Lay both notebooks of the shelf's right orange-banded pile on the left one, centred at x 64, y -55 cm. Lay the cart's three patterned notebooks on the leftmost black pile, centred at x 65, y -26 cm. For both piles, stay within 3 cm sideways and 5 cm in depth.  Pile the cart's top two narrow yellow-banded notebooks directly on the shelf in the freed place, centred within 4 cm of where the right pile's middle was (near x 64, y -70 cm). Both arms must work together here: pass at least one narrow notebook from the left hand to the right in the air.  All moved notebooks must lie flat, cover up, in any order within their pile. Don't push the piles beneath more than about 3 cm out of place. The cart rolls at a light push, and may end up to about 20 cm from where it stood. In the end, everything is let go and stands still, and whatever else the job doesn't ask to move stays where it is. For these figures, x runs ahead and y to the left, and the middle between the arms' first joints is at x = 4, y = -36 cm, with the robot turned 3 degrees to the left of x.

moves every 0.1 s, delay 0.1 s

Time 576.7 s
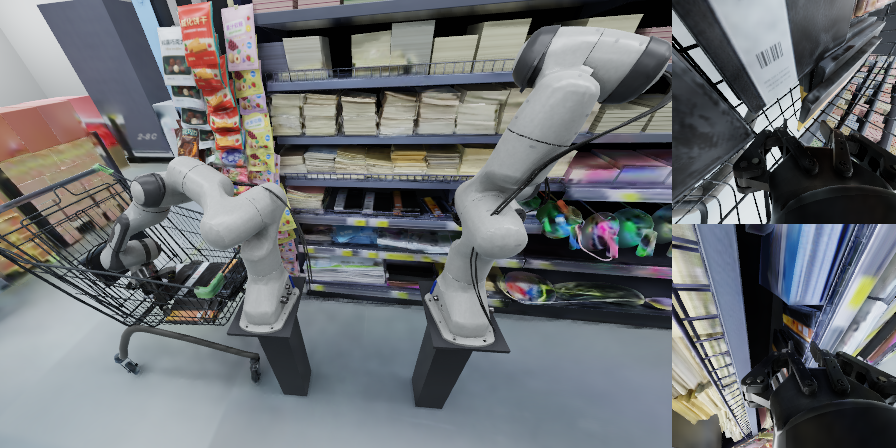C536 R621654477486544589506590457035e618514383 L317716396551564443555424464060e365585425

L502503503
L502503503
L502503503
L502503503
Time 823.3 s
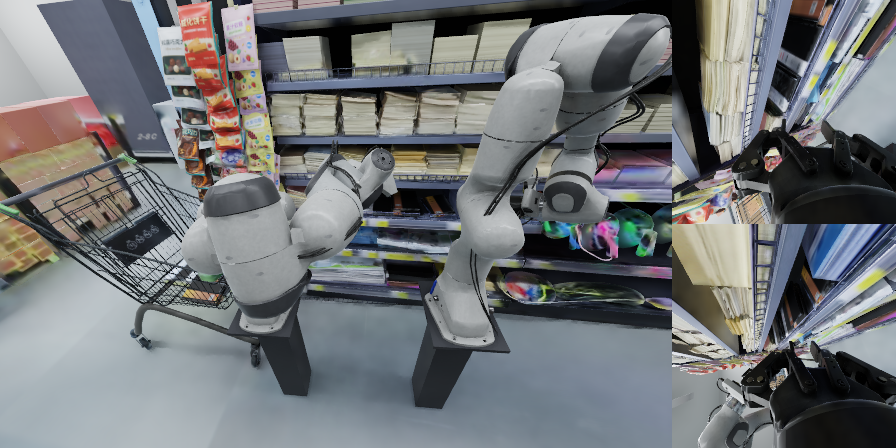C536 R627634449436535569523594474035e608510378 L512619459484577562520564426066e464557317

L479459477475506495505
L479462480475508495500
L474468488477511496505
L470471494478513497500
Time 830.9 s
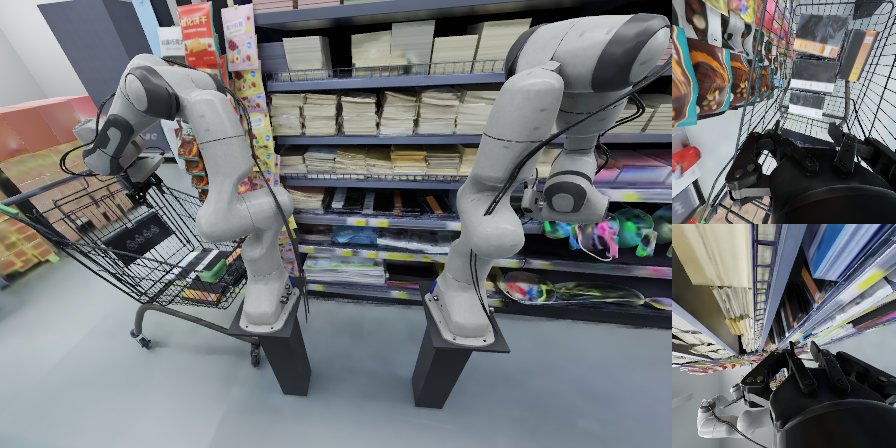C536 R627634449436535569523594474035e608510378 L307623472507597525481526405084e407518414

L480491508506502501500
L481491508506503501500
L483490507506503501500
L486488507505503501500
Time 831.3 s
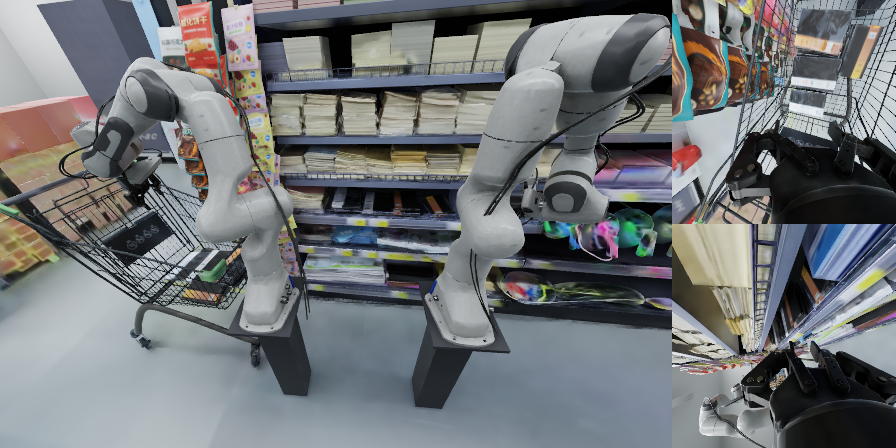C536 R627634449436535569523594474035e608510378 L304625473507596526482527405084e406520416

L488487507505502502500
L489486507505502502500
L490486507505502502500
L489486506505502502500
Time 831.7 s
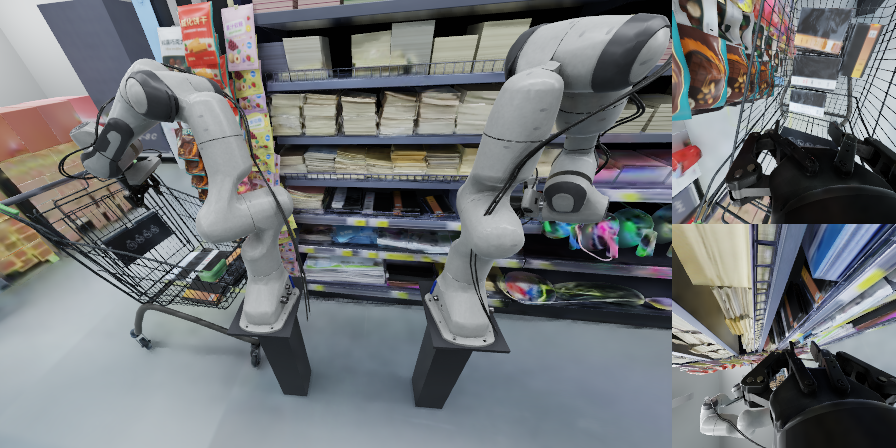C536 R627634449436535569523594474035e608510378 L303624474507596527481528406084e405520416

L491488504504502501500
L494492502503502501500
L498496501
hold
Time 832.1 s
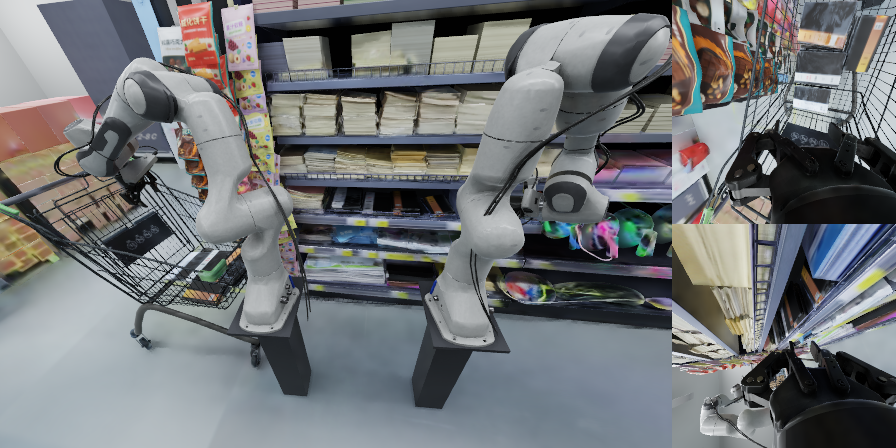C536 R627634449436535569523594474035e608510378 L301621474506595530479531407084e404520416

L502501501
L502501501
hold
hold
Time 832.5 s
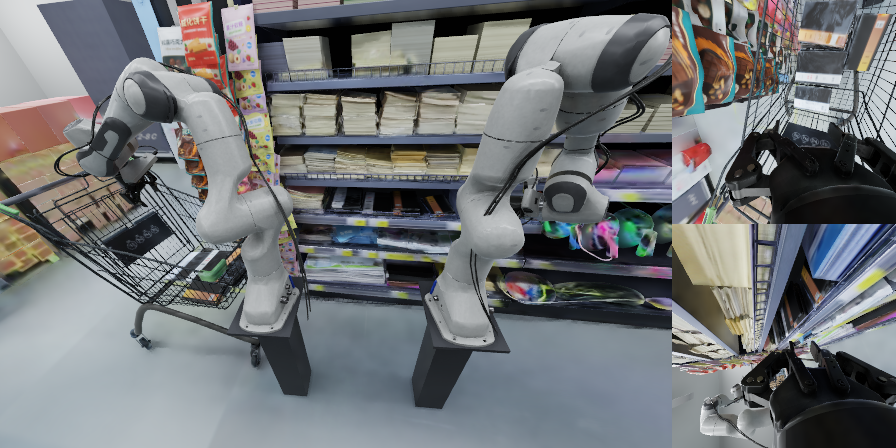C536 R627634449436535569523594474035e608510378 L301621475506595530479531407084e404521416

hold
L494514499
L488528500500501499500
L483539501
L478546501499502499493
L475548502498503500493
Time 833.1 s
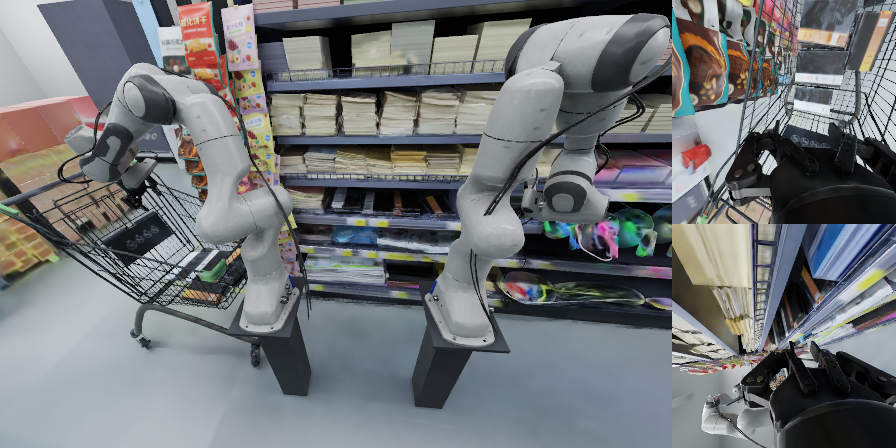C536 R627634449436535569523594474035e608510378 L300630474509595531479532408082e400524419

L473546503498503501495
L473546503499503501495
L473546502499502502495
L474545501499502502500
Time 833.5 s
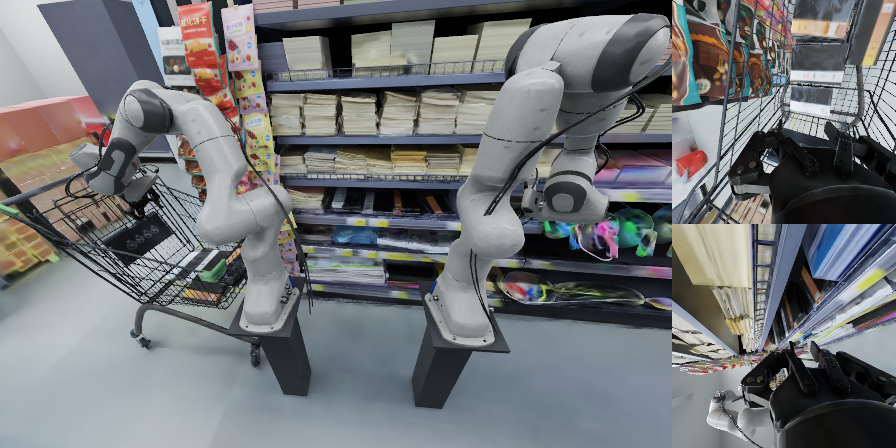C536 R627634449436535569523594474035e608510378 L295644474512595529476532408071e392532424

L475546500499502502494
L476547500499502502494
L477546500499502502500
L479548499499502502495
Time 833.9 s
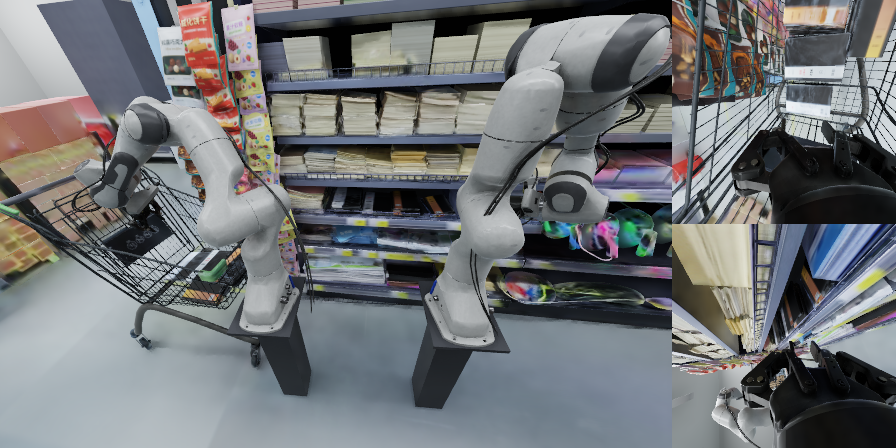C536 R627634449436535569523594474035e608510378 L291657473514595528475531408065e385541427

L481549499499502503495
L482548498499502503500
L484548497500502503495
L486548495500502502495
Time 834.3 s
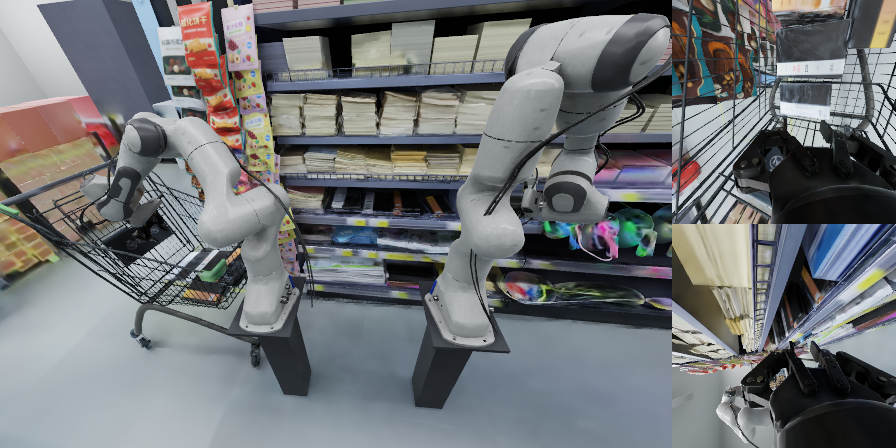C536 R627634449436535569523594474035e608510378 L289673472516595528473531409057e379550428

L487540495500502502500
L487540493499502502500
L486541492499502503500
L487536493499502503500
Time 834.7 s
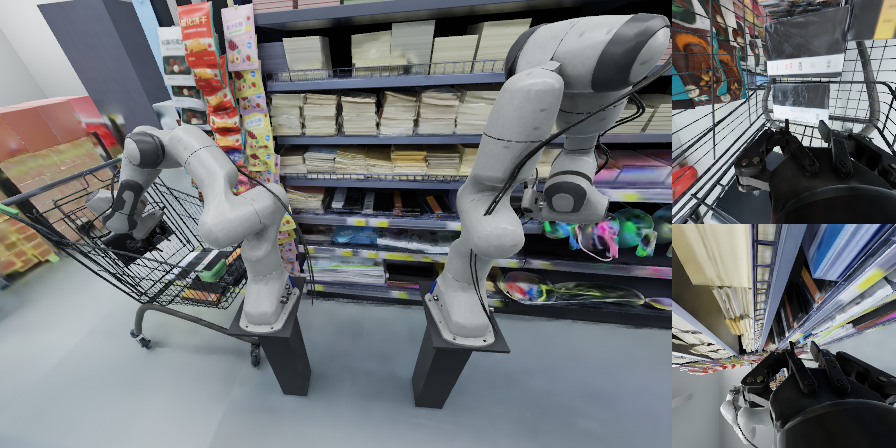C536 R627634449436535569523594474035e608510378 L288684469518595527471532409055e375557428

L487539491500502503491
L488538490500502503491
L488536489500501503494
L488526493499501503500
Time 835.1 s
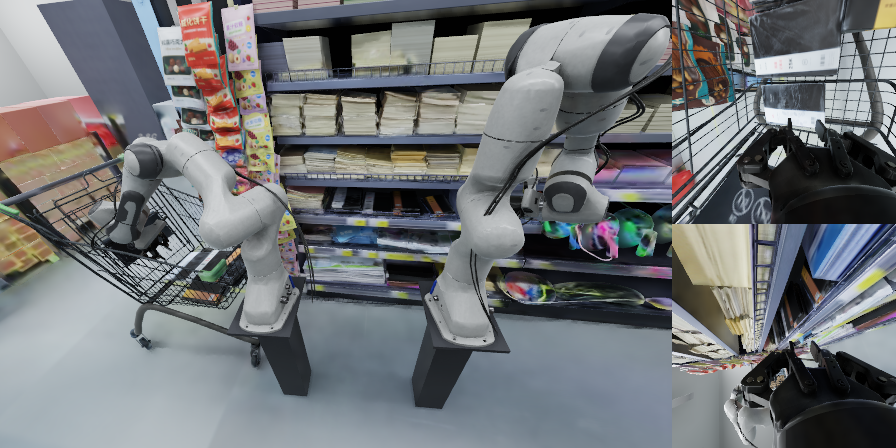C536 R627634449436535569523594474035e608510378 L287696465519594527470532410046e371564428

L489522495499501503496
L489518496499501503500
L490517496499501503500
L490517496499501503500
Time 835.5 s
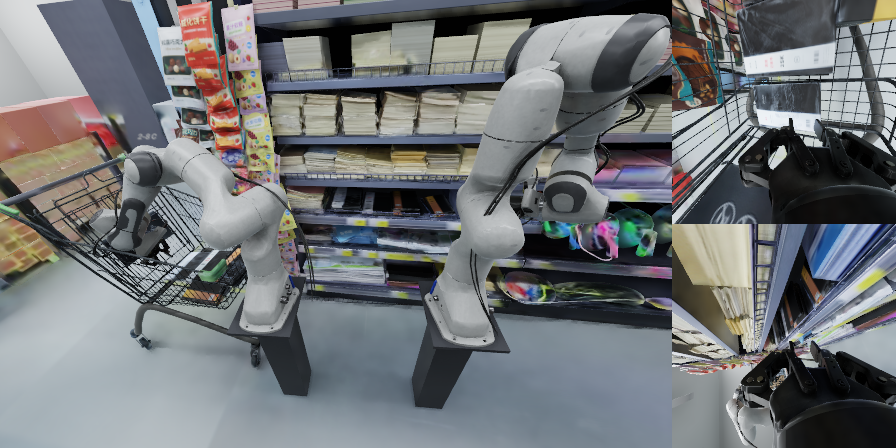C536 R627634449436535569523594474035e608510378 L287700463520594527470532410042e369568427

L491515496500501503500
L491516493499501503500
L491517491
L500500500500500500500
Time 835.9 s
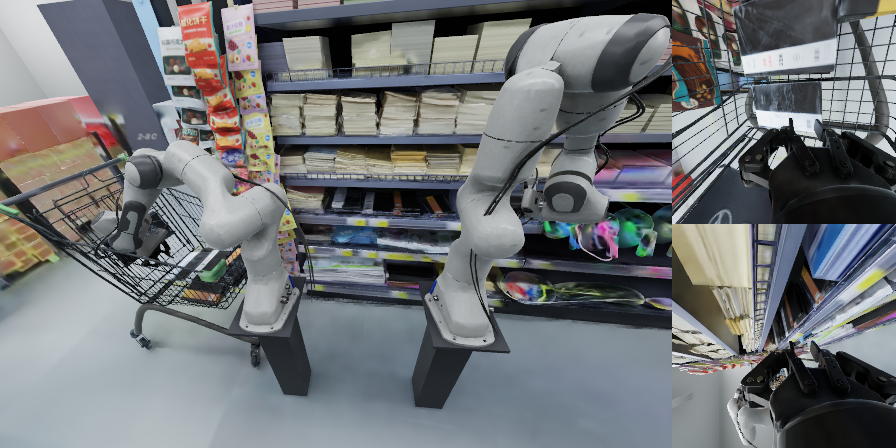C536 R627634449436535569523594474035e608510378 L287702464520594527469532411042e368570427

L500500500
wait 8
L500499503496499501510
L500499508492499503509
L499500509489499504506
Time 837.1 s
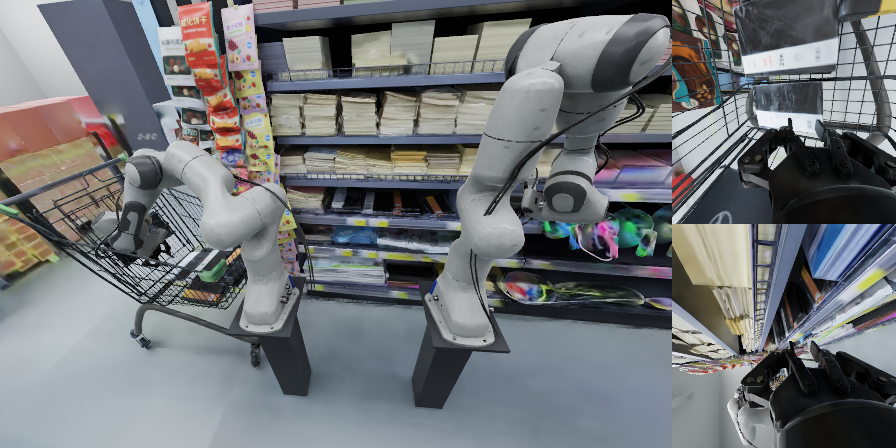C536 R627634449436535569523594474035e608510378 L287702465520594527469532410052e369570428

L499500510486499505500
L497510505486500506512
L496520500487501506512
L494530496489501505519
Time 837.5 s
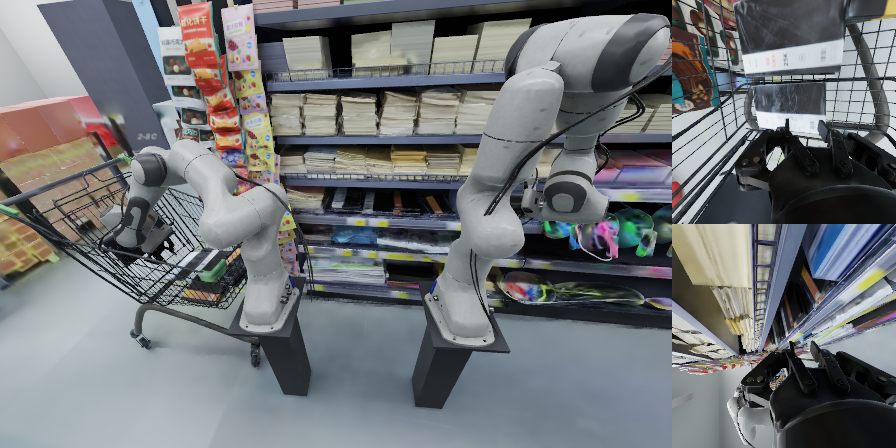C536 R627634449436535569523594474035e608510378 L288703468518597519468524408062e371571431

L493536493491501504511
L491536492493501504517
L491533492494500504509
L491530493495500504510
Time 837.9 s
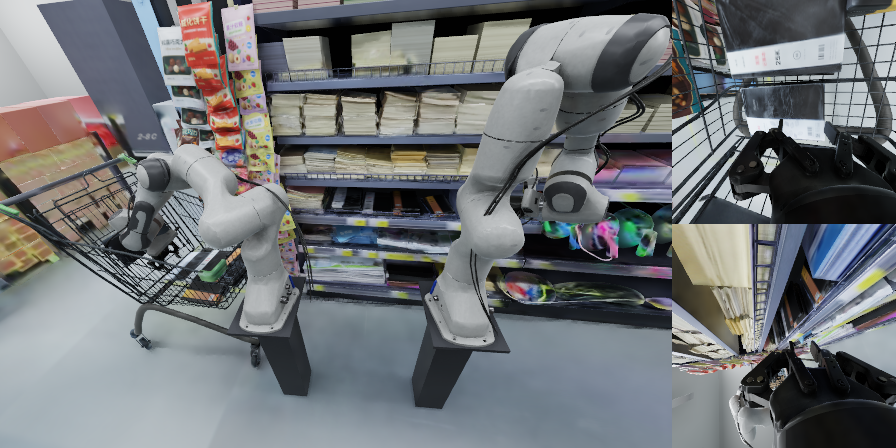C536 R627634449436535569523594474035e608510378 L289712466518597514466519408080e370577432

L491528493496500504500
L491525494497500503506
L492524496497500503500
L492521499498500503500
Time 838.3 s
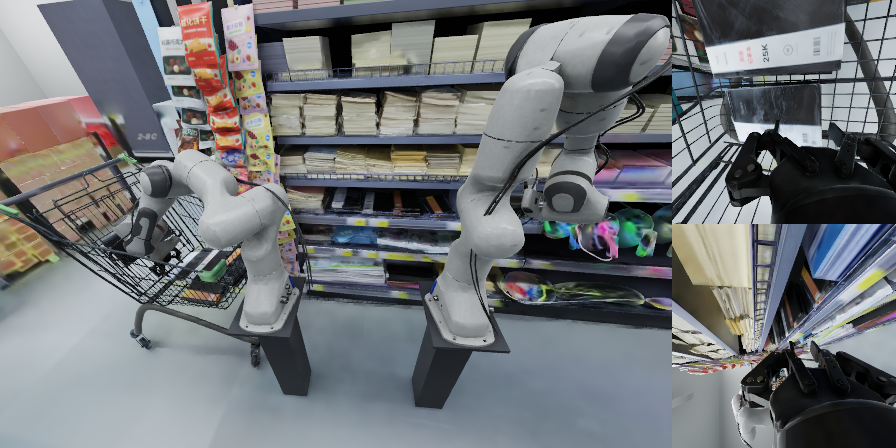C536 R627634449436535569523594474035e608510378 L289720464517598512466518407087e369583432

L493520501499500503500
L493517502
L493515503
L493513503
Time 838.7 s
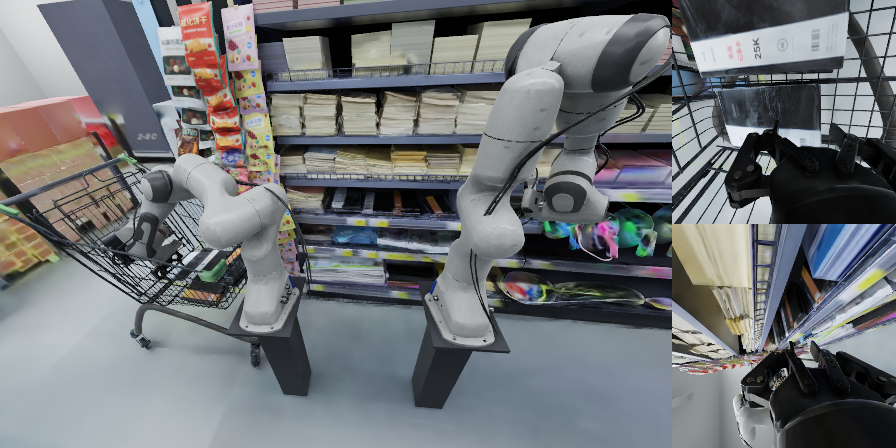C536 R627634449436535569523594474035e608510378 L289723463517598513467518407087e369586432

L494512504500500503500
L495510506
L495507508
L495505510500500502500
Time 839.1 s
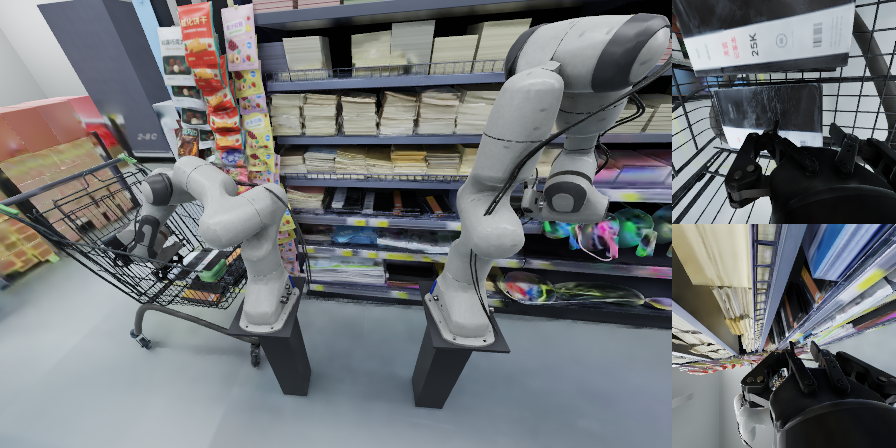C536 R627634449436535569523594474035e608510378 L289725464517598513467519408087e368587431

L495504511
L496504511501500502500
L497504510
L498503510502499501500
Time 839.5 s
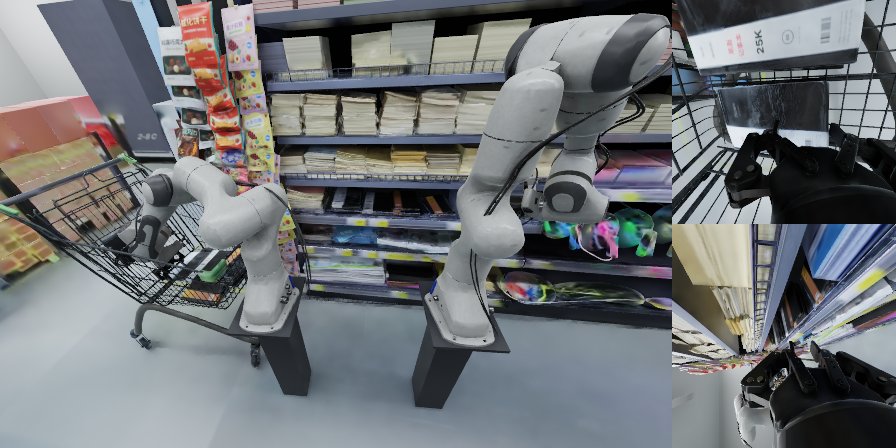C536 R627634449436535569523594474035e608510378 L289725466517597515466520408087e368588431

L498502510503499500500
L499501512504499500500
L500500514505500500500
L501500515505500499492
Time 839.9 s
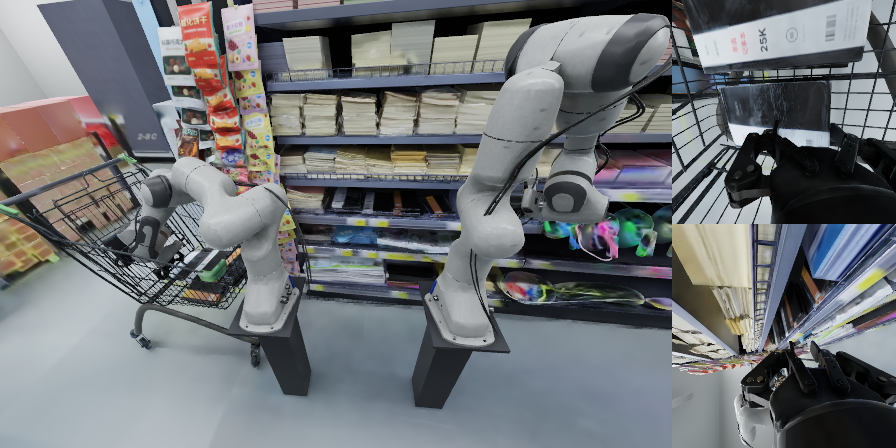C536 R627634449436535569523594474035e608510378 L289725467518597517468522408087e368588430

L501499516506501499492
L502499516506501499491
L503499514506502499500
L503499513506502498489
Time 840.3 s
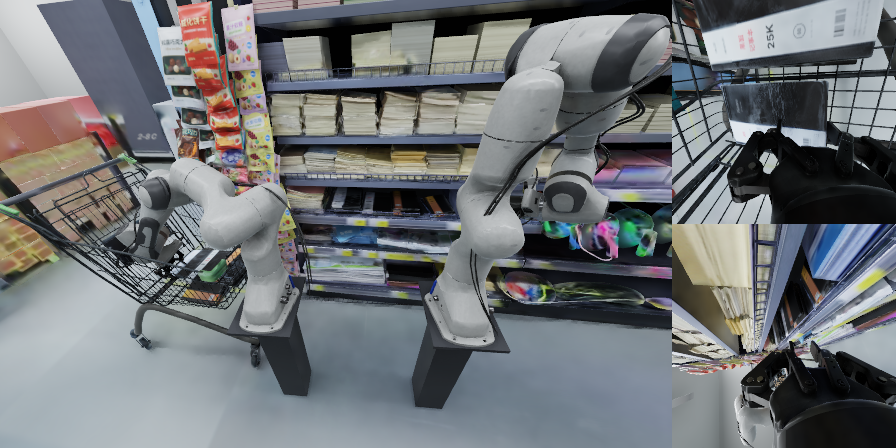C536 R627634449436535569523594474035e608510378 L288724470518596522469526409075e367588429

L504499513506502498492
L504499513506502498487
L504499513506502498493
L504500511504502498495
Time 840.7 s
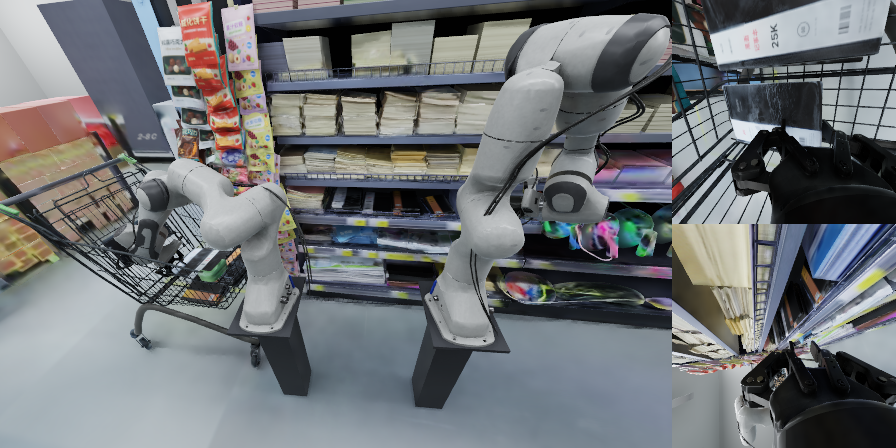C536 R627634449436535569523594474035e608510378 L288724471519595526469531410059e366588427

L504500509503502498500
L504501508
L504502508
L503502507
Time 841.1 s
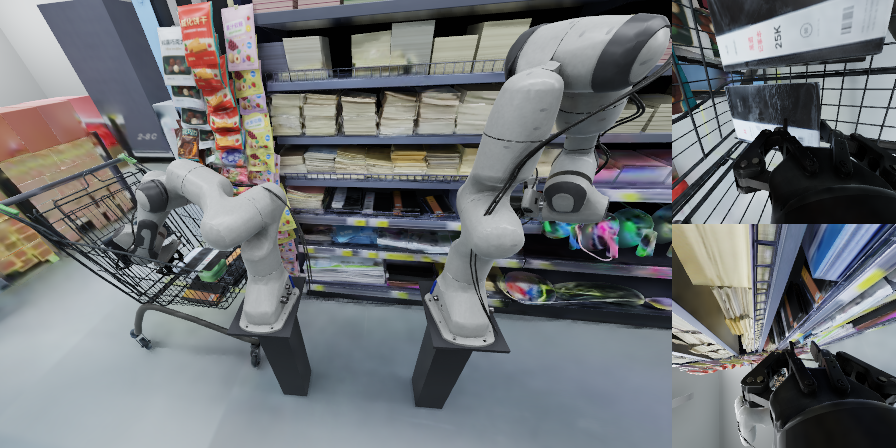C536 R627634449436535569523594474035e608510378 L289723472521594528468533411060e366589427

L503503506
L502503504
L501503503
L501503501
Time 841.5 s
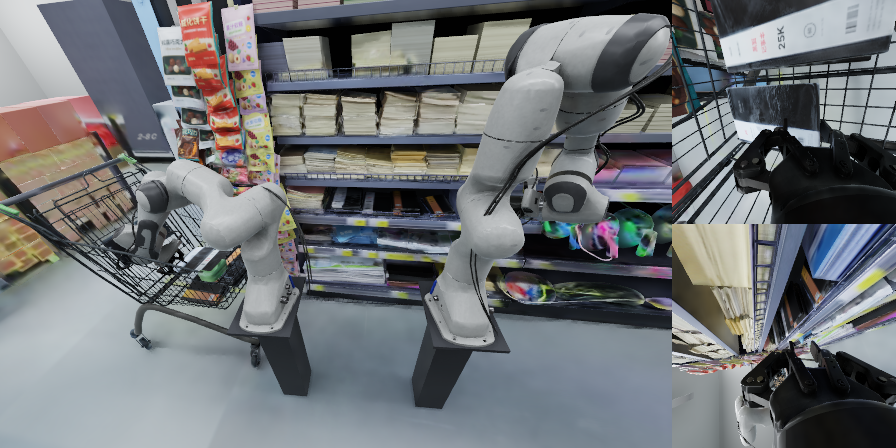C536 R627634449436535569523594474035e608510378 L289723473522593529468534412060e366589427

hold
hold
hold
hold
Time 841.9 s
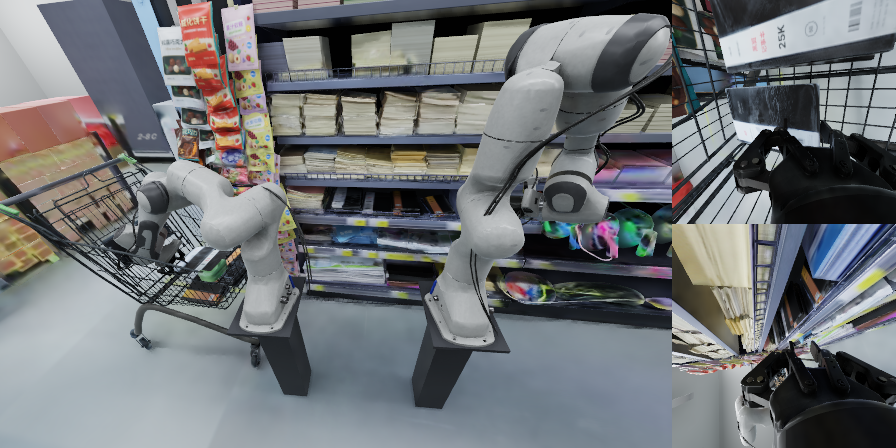C536 R627634449436535569523594474035e608510378 L290724474522593529468535412060e366590427

L501501502494500503513
L502502505488500505513
L502505507482499507522
L501507506478498509514
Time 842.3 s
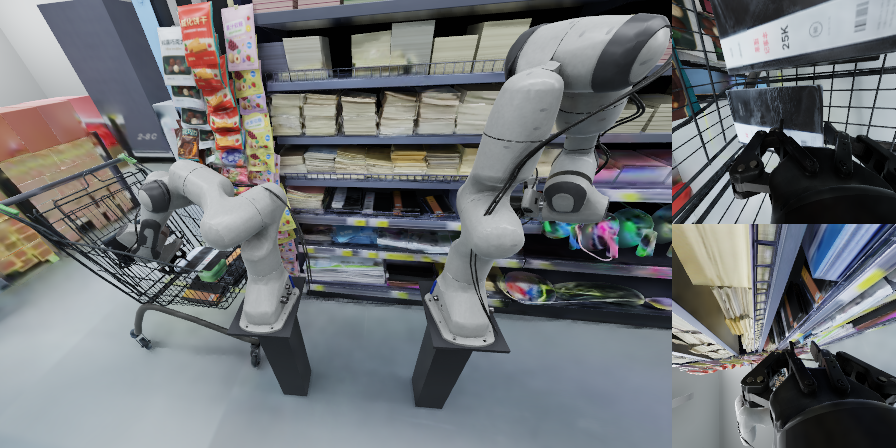C536 R627634449436535569523594474035e608510378 L291724476521595523466529411073e368590430

L498507503480497509515
L495506498483497508508
L491505494488497506500
L490504491492497505500
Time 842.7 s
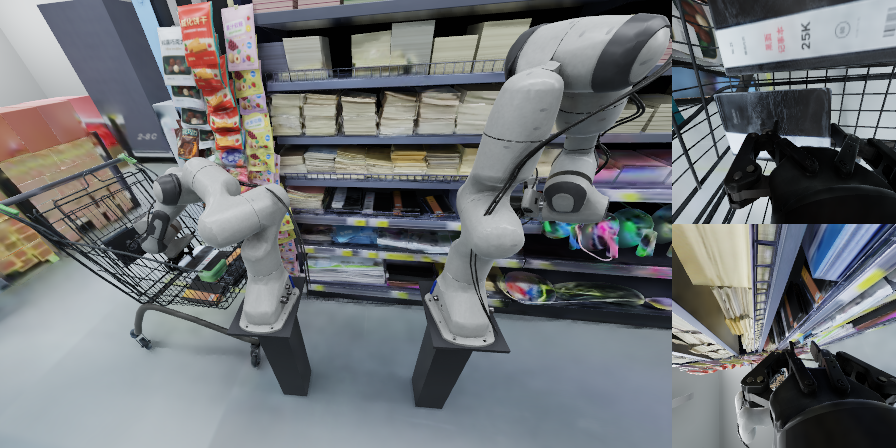C536 R627634449436535569523594474035e608510378 L293726479515598508465513407088e373592437

L490504491495497504500
L491504491496497503500
L493503491496497503500
L496503490496497503500
L498503489496498503500
L500502489496498503500
L503502488496498503500
L505502487496498503500
L508502487496498503500
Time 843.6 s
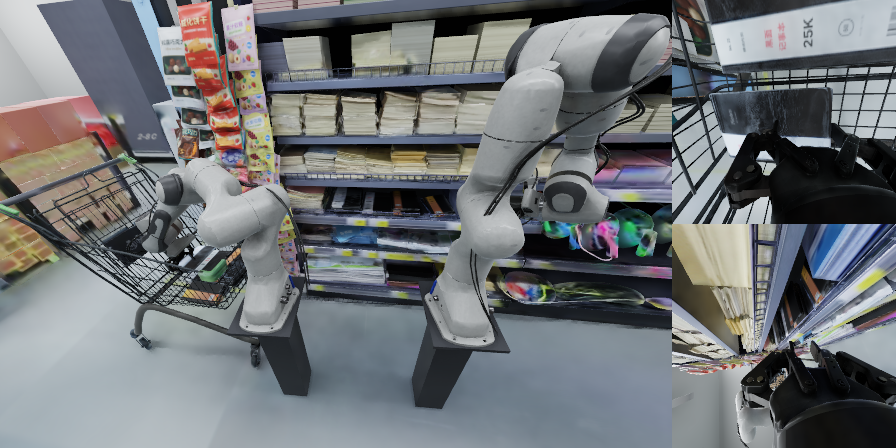C536 R627634449436535569523594474035e608510378 L293727479514599507465512407088e374592438

L510502486496498503500
L512501486496498502500
L515501485496498501500
L515502485497498501500
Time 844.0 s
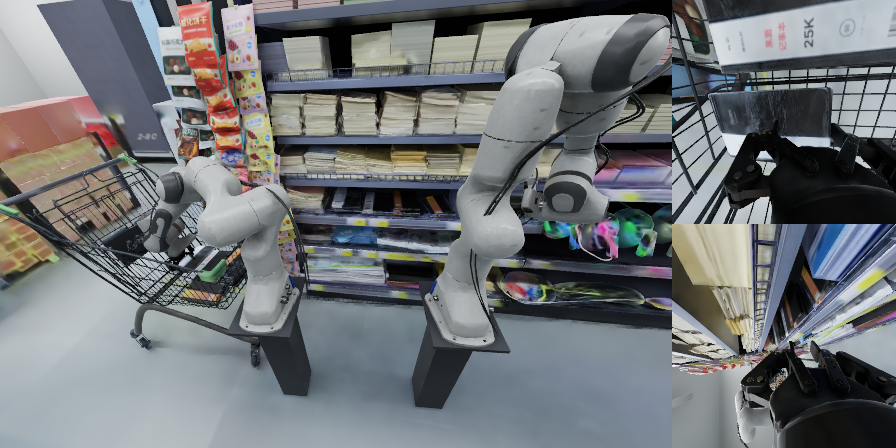C536 R627634449436535569523594474035e608510378 L293727479512599507465511407088e374591439

L514502485497498500500
L513502486497498500500
L512502487497498500500
L512502487497498500500
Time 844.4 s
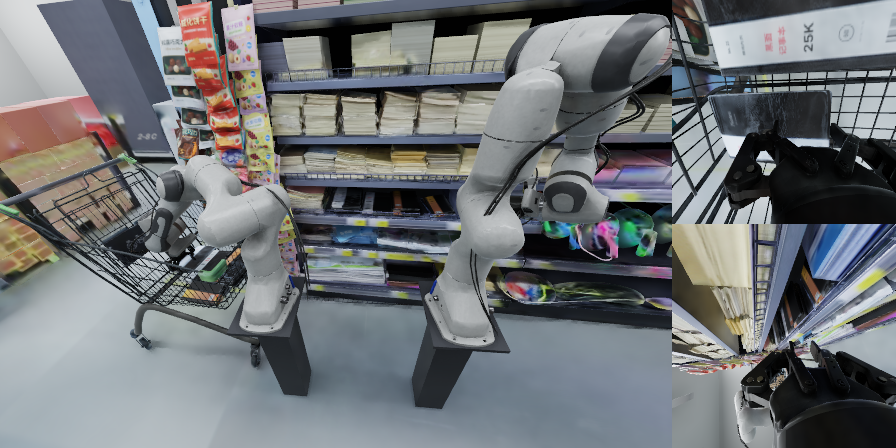C536 R627634449436535569523594474035e608510378 L294726478512599507465510407088e375589440

L511502487497498500500
L511503487497498499500
L510503488497499499500
L508503489
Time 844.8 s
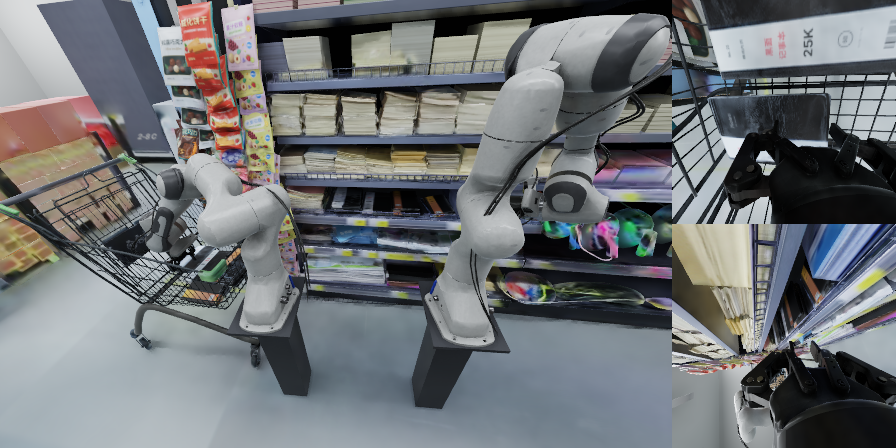C536 R627634449436535569523594474035e608510378 L296726477511599506466509406088e375588440

L505503491
L504504493
L502504494
L502504494
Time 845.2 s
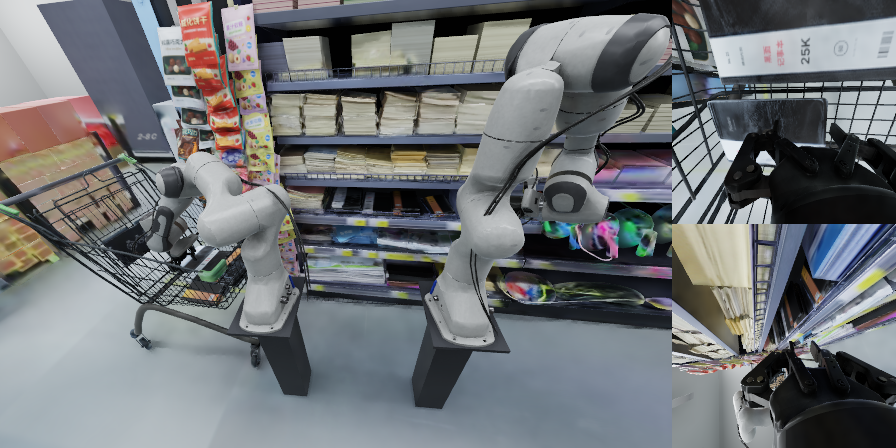C536 R627634449436535569523594474035e608510378 L296726476511599505466509406088e375586440

L501504495
L501504495
L501504495
L501504495
L501504495
L501504495
L501504495
L500504496
L500504496
L500504496
L497501498504494498500
L494498500508489497500
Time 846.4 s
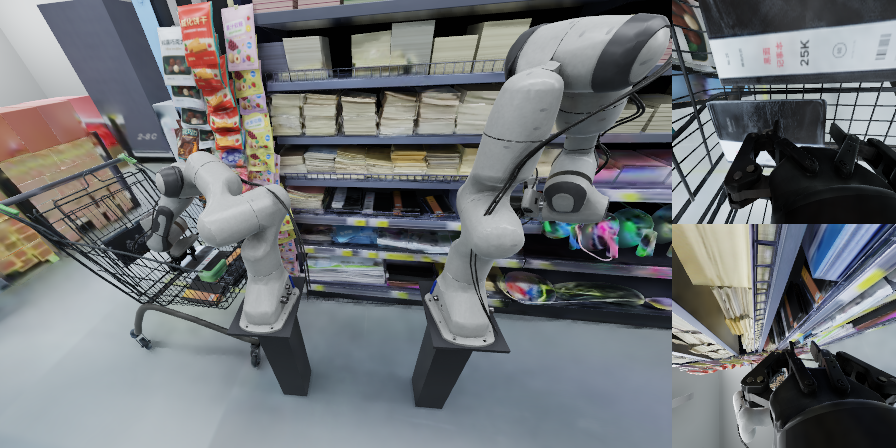C536 R627634449436535569523594474035e608510378 L297726476511599505467508406088e375586440

L491497501513483496500
L486495503516479497500
L481493505516477498500
L479493506515478500500
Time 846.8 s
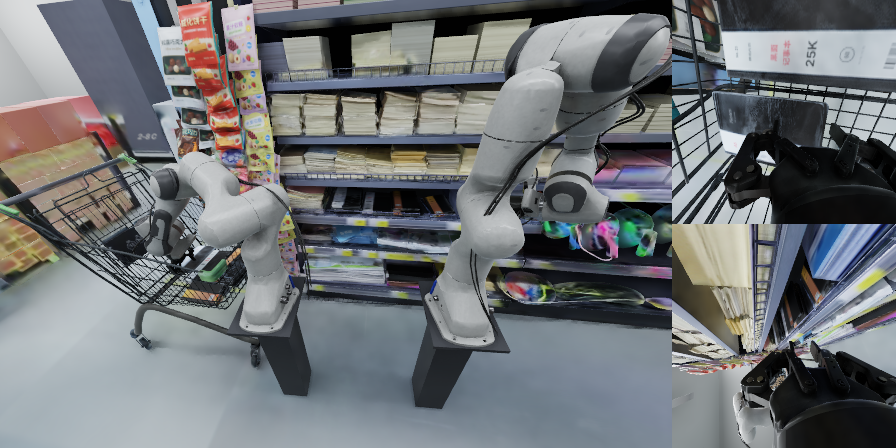C536 R627634449436535569523594474035e608510378 L296726476514598517484519403088e372585436

L482494506512483501500
L484496507509485501500
L484497508507485502500
L486498509505488502500
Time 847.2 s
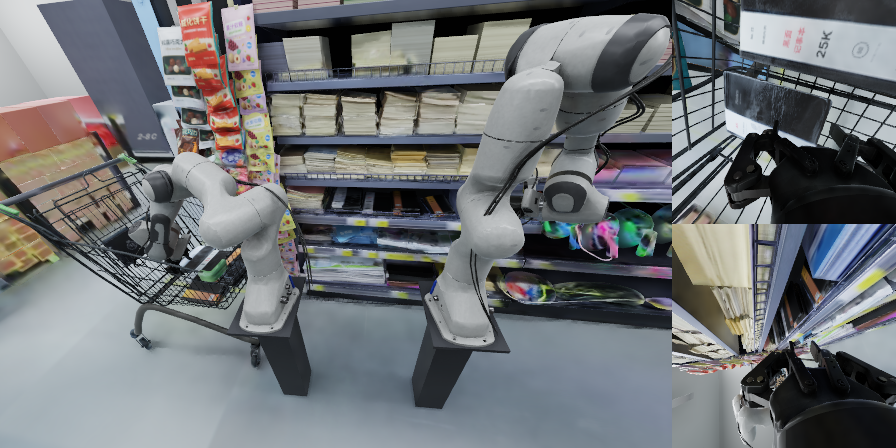C536 R627634449436535569523594474035e608510378 L294725476511596526499526404088e370584433

L488498510505491502500
L490498511504494501500
L491498512504496501500
L492498512504496501500
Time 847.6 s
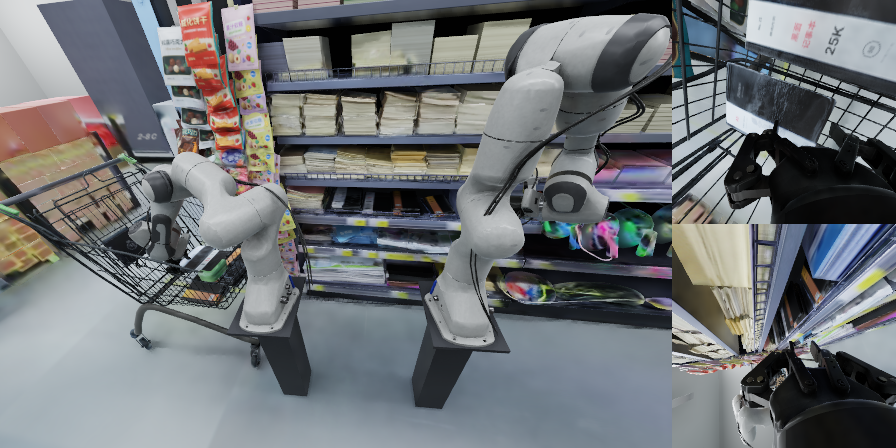C536 R627634449436535569523594474035e608510378 L293725477510596527502527404088e370583433

L492498513504497501500
L492498512504497501500
L492498511504497501500
L491498510504497501500
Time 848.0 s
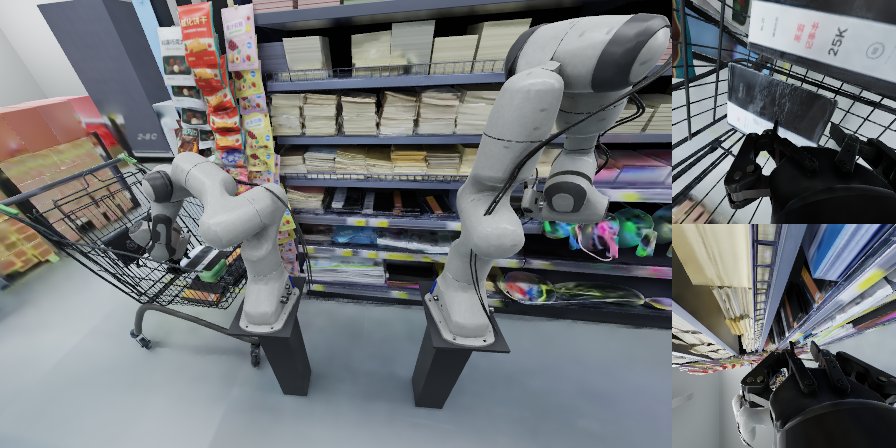C536 R627634449436535569523594474035e608510378 L294725477510596527503527404088e370583433

L491498510504497501500
L491498509504497501500
L491498508503498501500
L490499506502499502500
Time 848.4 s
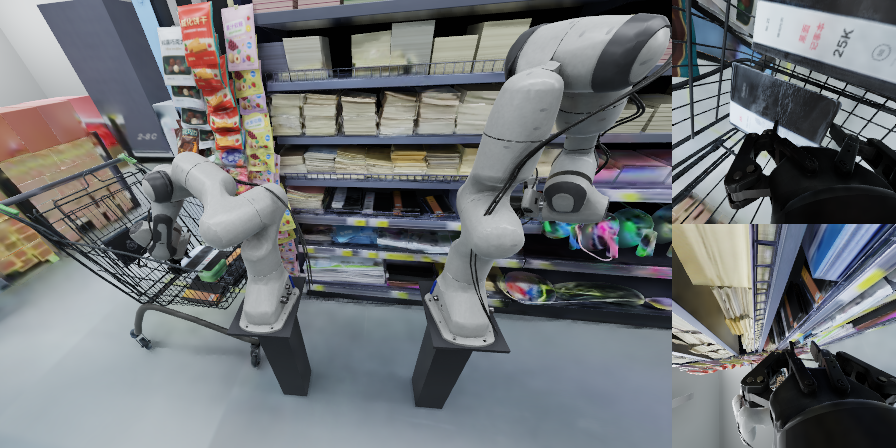C536 R627634449436535569523594474035e608510378 L294725479510595529504528404088e370583433

L490499505
L491499505
L492499504
L494499504
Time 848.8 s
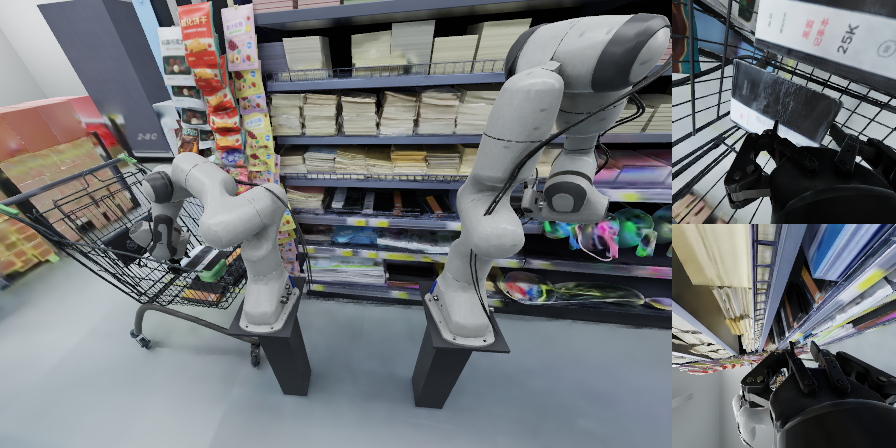C536 R627634449436535569523594474035e608510378 L292725479508595530505529405088e370584433

L497499503
L499500502
hold
hold
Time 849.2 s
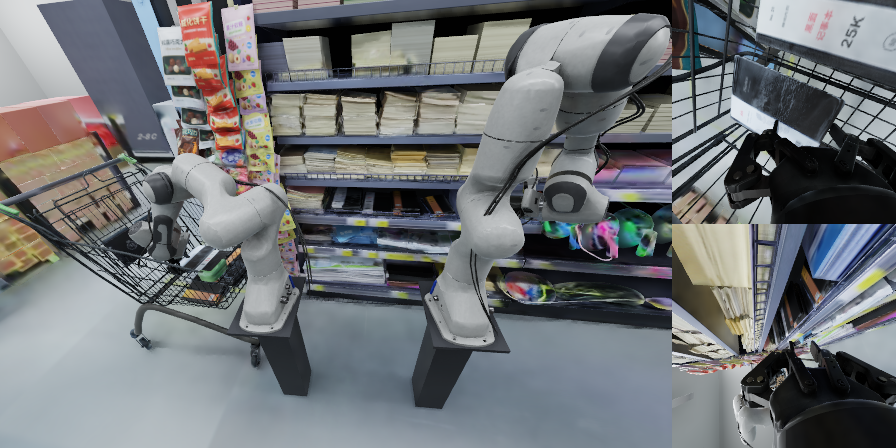C536 R627634449436535569523594474035e608510378 L291725479508595530505530405088e370585433

hold
hold
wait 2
L502497502
L505495502
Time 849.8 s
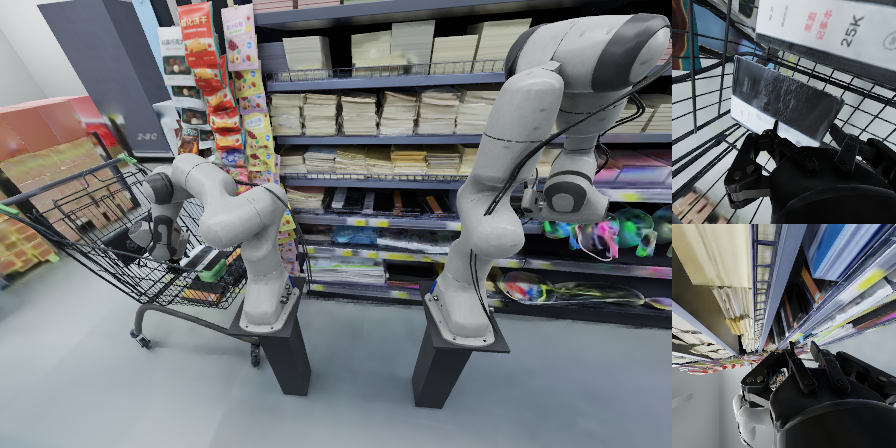C536 R627634449436535569523594474035e608510378 L291725479508595530504530405088e370585433

L507491502
L508488502
L510484502
L511480502
L513476502
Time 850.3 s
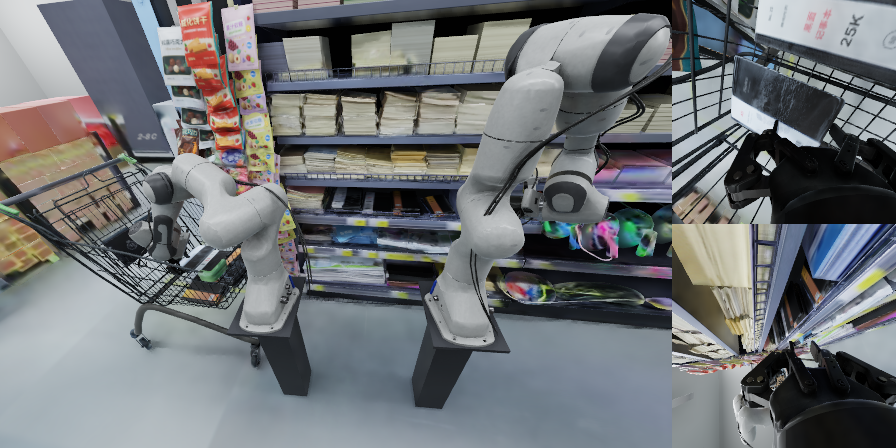C536 R627634449436535569523594474035e608510378 L291724480508595530504530405088e370584433

L515473502
L516470503
L517469504
L519469504
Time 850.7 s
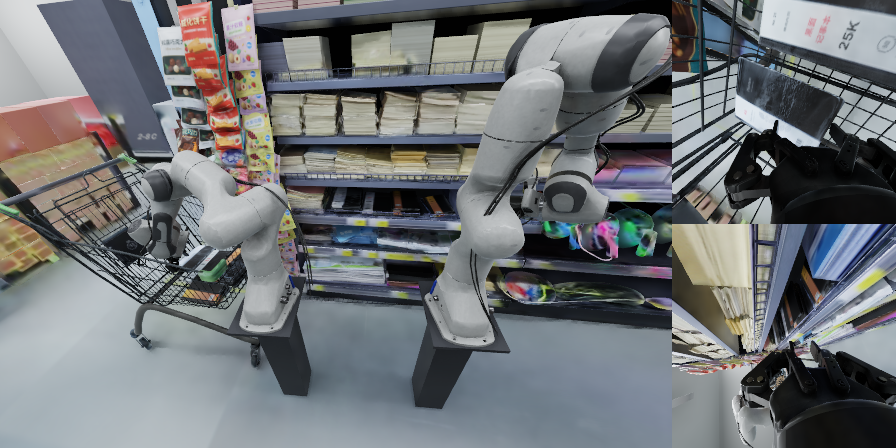C536 R627634449436535569523594474035e608510378 L291721480507595530503530405088e370581433

L520469505
L522470505
L524471505500499497500
L527473504500499496500
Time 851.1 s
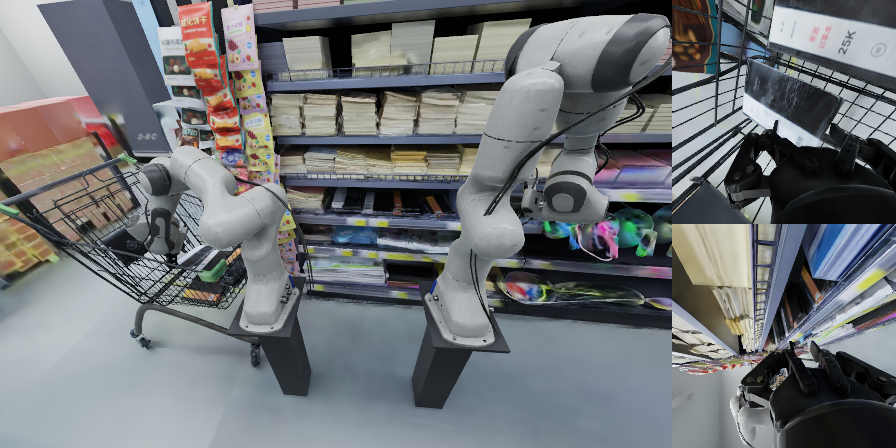C536 R627634449436535569523594474035e608510378 L291715481505595531503531405088e371576433

L529474504499499496500
L531476504499499496500
L533477504499499496500
L531478500498499496500
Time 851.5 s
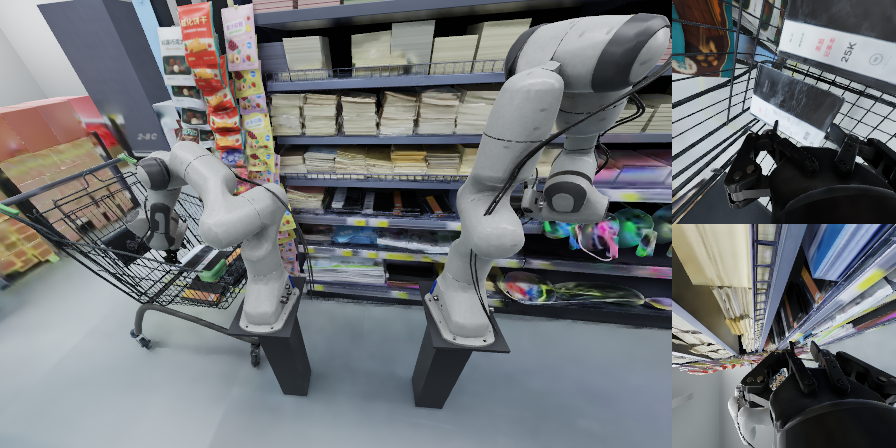C536 R627634449436535569523594474035e608510378 L294710485506594533503533405088e372571433

L526479490497498497500
L523481484497498497500
L522483481497497497500
L522487481497497497500
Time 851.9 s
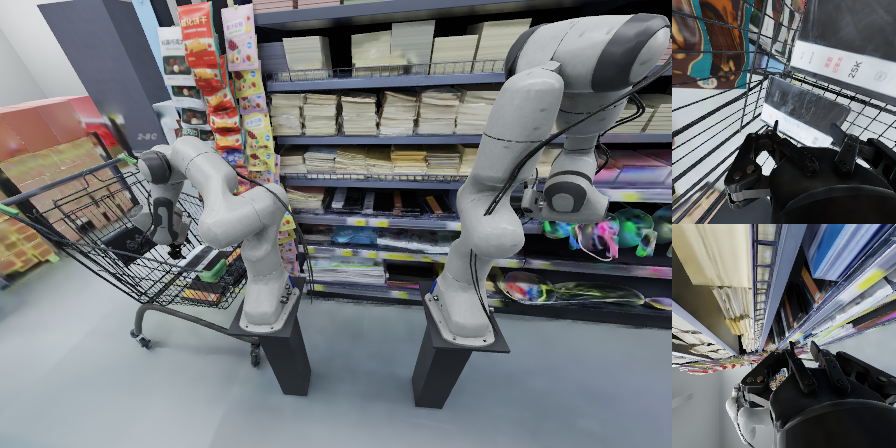C536 R627634449436535569523594474035e608510378 L298706487507594533502533406088e375567434

L522490482497497498500
L520494482497498498500
L518497481497498499500
L516500481497498499500
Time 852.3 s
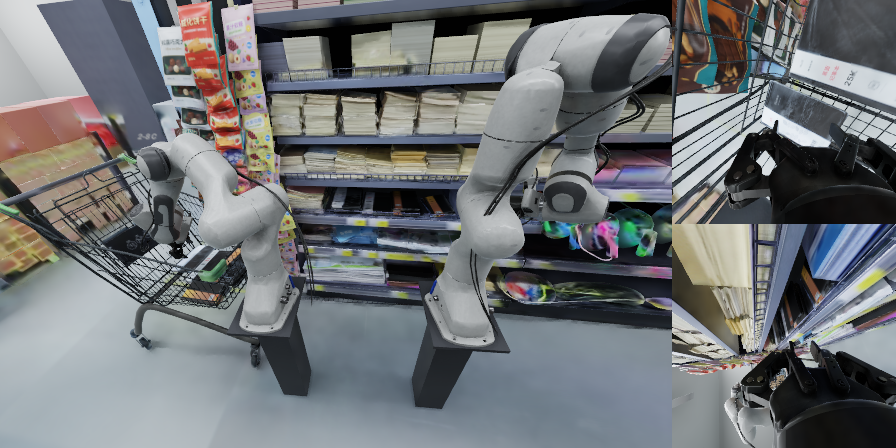C536 R627634449436535569523594474035e608510378 L300705486508594533503533406088e375565434

L514502481497498499500
L513503482497499499500
L512505482497499500500
L511507483
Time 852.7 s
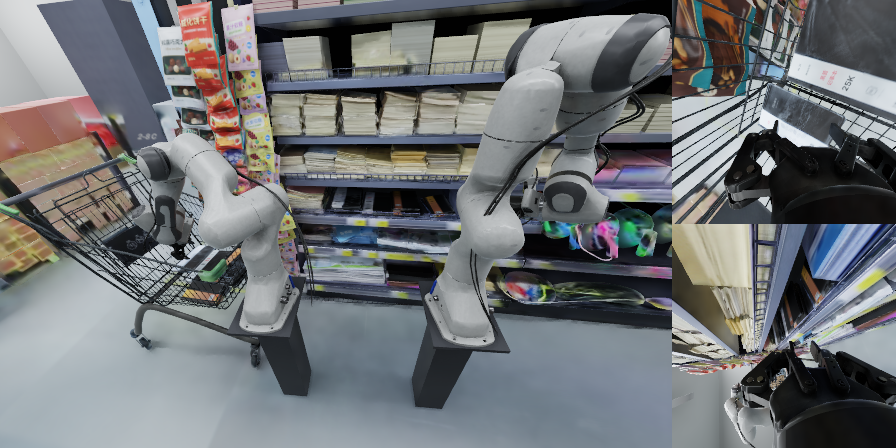C536 R627634449436535569523594474035e608510378 L302707486508594533504532405088e375565434

L511509483
L510510484498499500500
L509511484499499500500
L508511484500499500500
